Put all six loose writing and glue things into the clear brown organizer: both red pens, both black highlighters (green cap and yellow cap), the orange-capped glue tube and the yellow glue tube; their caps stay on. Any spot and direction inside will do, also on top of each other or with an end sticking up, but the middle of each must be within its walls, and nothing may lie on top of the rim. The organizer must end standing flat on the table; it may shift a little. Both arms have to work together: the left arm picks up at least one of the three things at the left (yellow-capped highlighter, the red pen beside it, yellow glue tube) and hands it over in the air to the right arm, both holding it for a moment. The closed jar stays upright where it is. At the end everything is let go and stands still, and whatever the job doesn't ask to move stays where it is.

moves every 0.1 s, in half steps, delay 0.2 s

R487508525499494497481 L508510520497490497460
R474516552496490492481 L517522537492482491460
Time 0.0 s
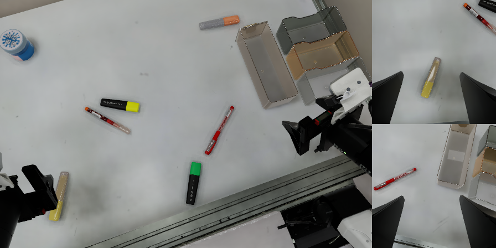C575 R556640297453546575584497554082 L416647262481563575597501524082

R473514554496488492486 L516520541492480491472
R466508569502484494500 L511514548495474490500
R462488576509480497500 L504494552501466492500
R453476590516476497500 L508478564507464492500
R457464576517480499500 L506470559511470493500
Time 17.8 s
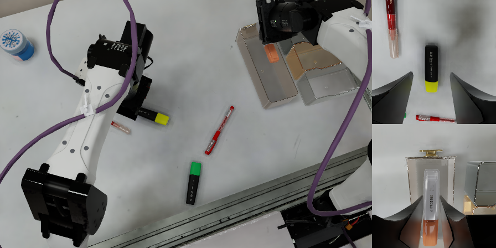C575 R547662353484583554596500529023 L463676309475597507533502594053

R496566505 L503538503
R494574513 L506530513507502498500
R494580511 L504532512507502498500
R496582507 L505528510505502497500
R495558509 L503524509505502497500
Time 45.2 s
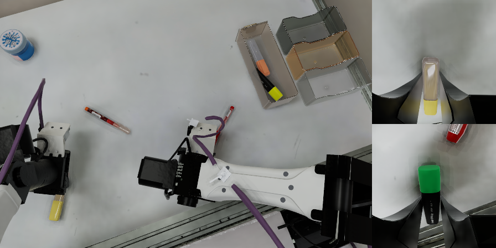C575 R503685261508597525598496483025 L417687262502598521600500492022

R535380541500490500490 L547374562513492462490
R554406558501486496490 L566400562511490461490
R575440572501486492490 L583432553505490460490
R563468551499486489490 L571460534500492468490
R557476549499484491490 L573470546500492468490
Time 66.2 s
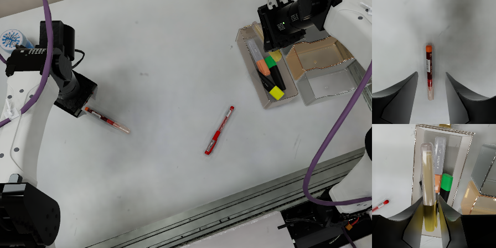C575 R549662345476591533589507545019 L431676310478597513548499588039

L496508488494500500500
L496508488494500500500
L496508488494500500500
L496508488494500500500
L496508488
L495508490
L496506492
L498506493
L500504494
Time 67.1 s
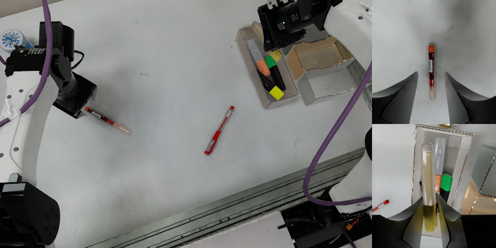C575 R549662345476591533589507545019 L431676309478597511547501588039

L499504496
R498528499 L500504494
R494558498 L499504496
R494564498 L499504496
R496582499 L499504496
R492588506 L499504496
R491582508 L499504496
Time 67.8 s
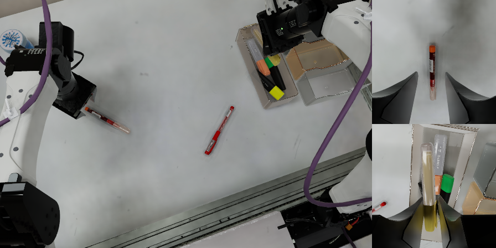C575 R550667344477591533589506545019 L430676308478597511547501588039

R491580503 L499504496
R489574507 L499504496
R491566503 L499504496
R491560497 L499504496
R492552493494500498514 L499504496
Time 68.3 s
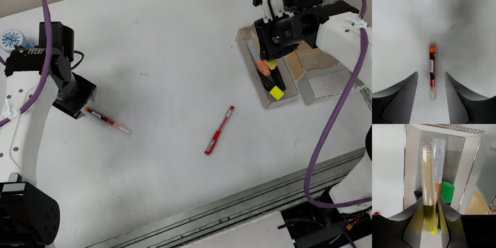C575 R550674345476590537589505545019 L430676308478597511547501588039

R492546493492500497509 L499504496
R492546491492500499508 L499504496
R493546489492500499500 L499504496
R493546489492500499500 L501504498
R495546490490500499500
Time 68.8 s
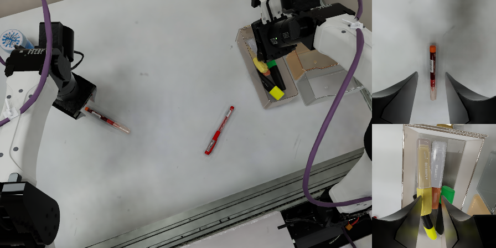C575 R549675346476590537589505546028 L430676308478597510547501588039

R496546488490500499500
R496516486490500499500
R498486487491500497500
R498452482489506496500
R494418481491512497500
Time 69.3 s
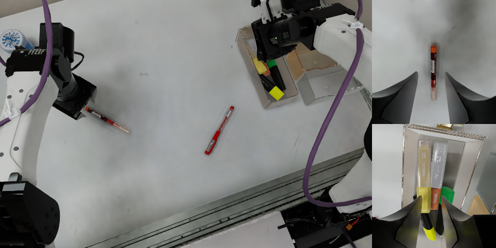C575 R549675346476590537589505546028 L430677308478597510547502588039

R480418458488526498512
R470432431486538497512
R460466406482546496509
R457492401480552496500
R474512426480544496500
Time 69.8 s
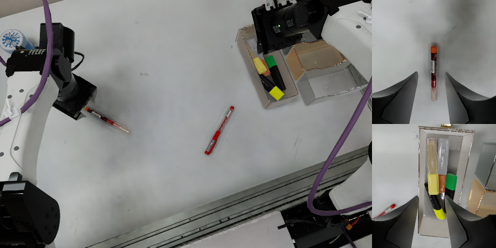C575 R545658341480590538594506535039 L430677308478597510547502588039

R480528422479548493500
R482532420479552493500
R486530430484544492500
R477522423485544493500
R477520423485550493500
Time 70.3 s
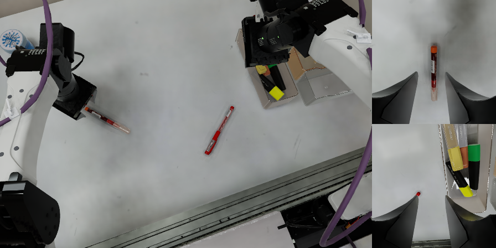C575 R536657327490593536599507511039 L430677308478597510547502588039

R486524434486542491500
R483530425484544490500
R484534421485550489500
R493532432485542489500
R488542429485544489500
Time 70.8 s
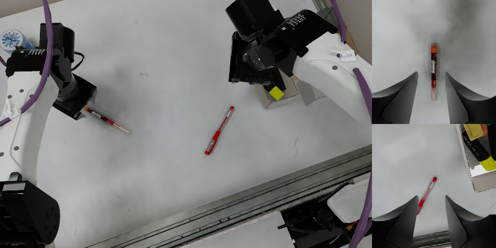C575 R530656317496594534599507492039 L430677308478597510547502588039

R492552430485548487500
R499552441487542487500
R498562442488540485500
R505568455488540485500
R506572458489538484500
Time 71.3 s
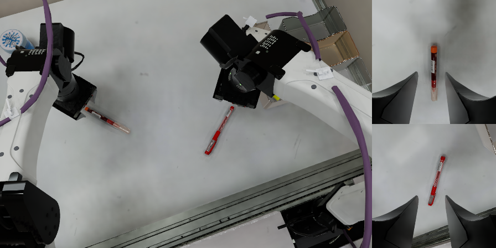C575 R522659305503596528595506469039 L430677308478597510547502588039

R507570460489532484500
R510570465489524484500
R514568471489518482500
R514564477491512482500
R511562479493508483500
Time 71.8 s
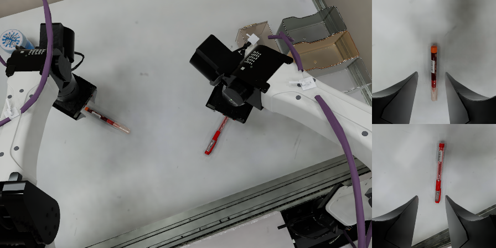C575 R520664299507597525589505454039 L430677308478597510547502588039

R511560480492506485500
R511558480494506485500
R510556482494506485500
R511554485494504485500
R513548487494502485500
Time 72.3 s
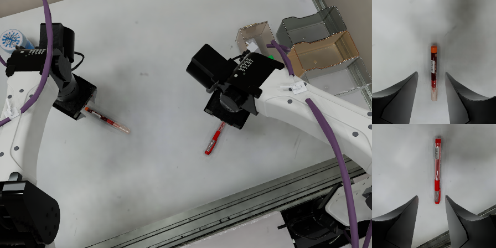C575 R519667297509597523587504451039 L430677308478597510547502588039

R516546491494502485500
R516544489494502485500
R516544489494502485500
R519544487495502484500
R518542489495502484500
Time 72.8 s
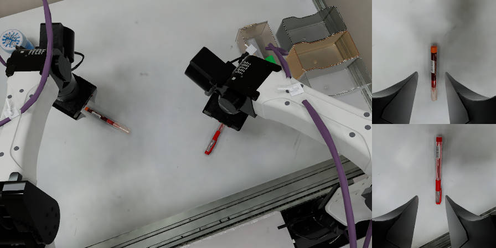C575 R518668297509597524587504451039 L430677308478597510547502588039

R518542489493502483500
R516542489492502485500
R516542489492502485500
R516540489494502485500
R516540489494502485500
R516540489494502485500
R518540489494502485500
R516540489494500485500
R516536489494500485500
R513528492496500488500
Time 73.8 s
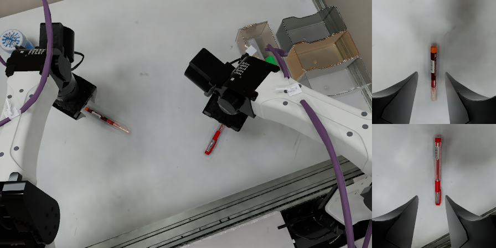C575 R519670297510597523587502450039 L430677308478597510547502588039

R513526492497500489500
R513526494497500489500
R513526494497500489500
R513526492495500490500
R511526491495500490500
R511526491495500490500
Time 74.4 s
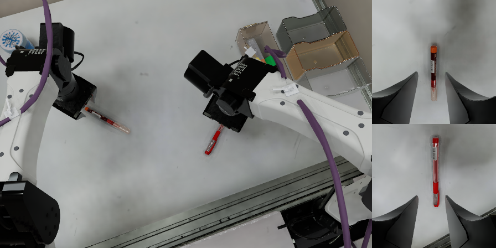C575 R519670296511597523587502451039 L430677308478597510547502588039

R511526491495500490500
R511526491495500490500
R510544491495500490500 L499520502
R506558489497500491500 L498540506
R501564490498500493500 L498554506
R495556496 L499566502
R492544504 L499562496
R494536506 L499552497
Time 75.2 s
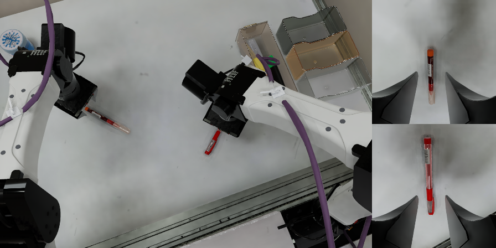C575 R520678294515597520587496451039 L430679309478597511547501588039

R496532505 L500544500
R499532504 L501542498
R500534500 L499546496
R500534500 L499548491
R500532500 L498548493
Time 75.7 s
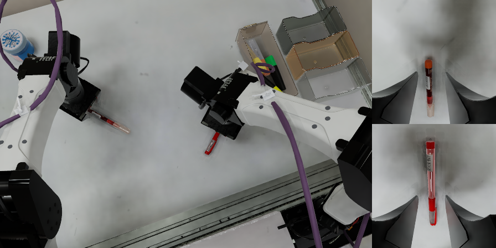C575 R519684294515597520587497451039 L430686310478597511547501588039

R500530500 L501550492
R500520500 L501540492
R500510500 L501530492
R500510500503500499461 L499530491497498501461
R500510500503500499461 L499530491497498501461
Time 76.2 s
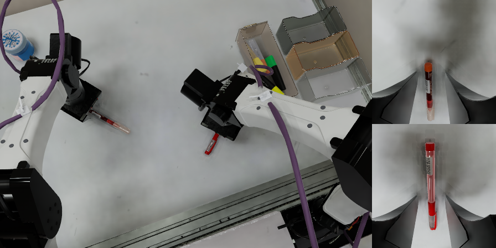C575 R519685294515597520587497451039 L430687310478597511548501588039

R503510499501500498474 L498530487496498501475
R507510498499500496490 L498532482494498500491
R507510498499500496490 L498532482494498500491
R507510498499500496490 L499532483494498500491
R507510498 L499532483494498500491
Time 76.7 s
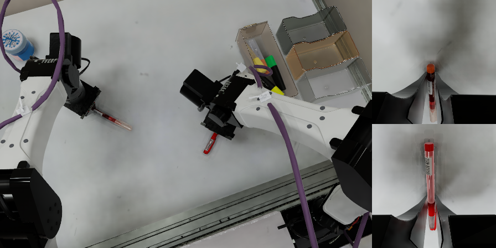C575 R519686295514597522587499451010 L430687311478597513548499588010

R507510498 L499532483494498500491
R507476498 L499502483
R507442498 L499472483495500496491
R507396498499498496490 L507442485504508487491
R503352503501496498490 L515410494515516475491
R520340523501480496490 L535392508529522465491
R542348537501464492490 L556376517537526460491
R569400553496454486490 L573394520537528460491
R585444562496454482490 L583424524532528460491
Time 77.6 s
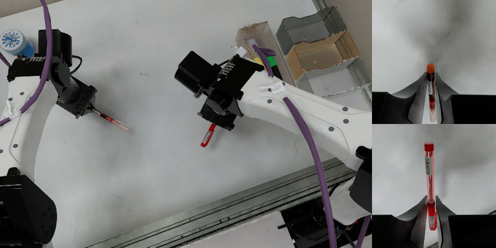C575 R516668298511597524589501454010 L431680310487598516552493585010

R581468565495452484490 L582452521527526463491
R570476568496450486490 L587468519525526464491
R557478576499450491490 L592464522529526465491
R551484580499450491490 L594454527533526465491
R550492582498450493490 L594446529535524465491
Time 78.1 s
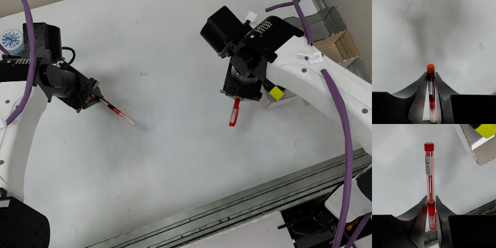C575 R531658312513596525597492478010 L443672314509595530558470576010

R545494587499450496490 L591440531537524464491
R542490588501450498490 L589440530537524464491
R541492592501450498490 L591440531536524463491
R538494593503450499490 L591440531536524463491
R538496593503450499490 L594440529536524463491
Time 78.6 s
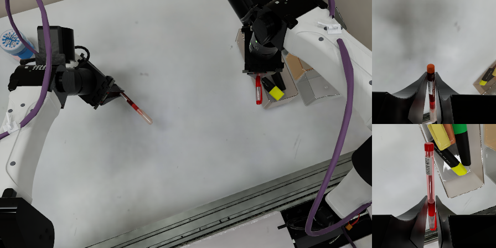C575 R542658325513596525599486499010 L455670318526588539559453566010

R538504587503454499490 L602442528537526458491
R535508585502456501490 L609442528539528454491
R523506565504466501490 L591446524532524460491
R508500545503476503490 L595448526533526458491
R495492528504484506490 L599456527533526458491
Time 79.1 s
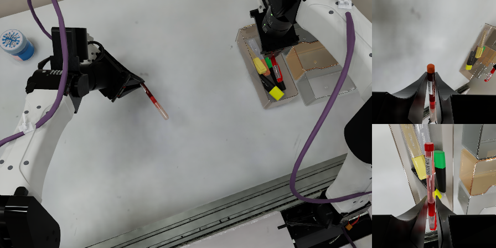C575 R552661341511596525596483524010 L471665324547574549556433548010

R490486522506490506490 L584468520527524463491
R491488520506494508490 L586486514525524464491
R492490518506496506490 L579492510520524465491
R492490518506496506490 L575492510520522467491
R492490518506496506490 L568488506518522470491
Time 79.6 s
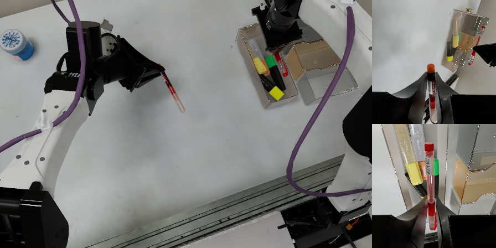C575 R553661342510596525594483529010 L482661330561559553549419533010

R492490516506496506490 L559486501517520474491
R492490516506496506490 L551482500517518476491
R492490516504496506490 L545482498516516478491
R492490516504496506490 L541488497515516480491
R492490516504498506490 L538490494513516481491
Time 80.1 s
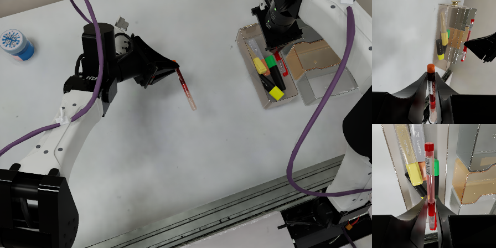C575 R553661342510596526594483529010 L491661333570548553542412524010

R492490516504498506490 L539492492512516483491
R493490515504498508490 L537492489510516482491
R493490515504498506490 L533490490510514484491
R493492515504498506490 L527488488509514486491
R493492515504498506490 L522488486506512489491
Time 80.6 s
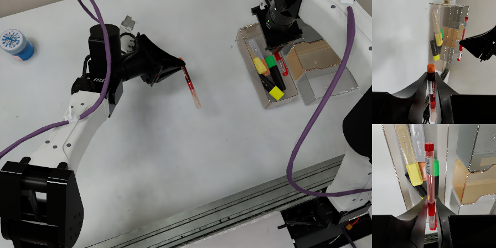C575 R553661342510596526594483529010 L495662334575541553537409518010

R493492515504498506490 L518488485506512489491
R493492515504498506490 L518488485505510491491
R493492515504498506490 L518488485505510491491
R493492515504498506490 L518490485505510491491
R494492513504498506490 L516490484505510491491
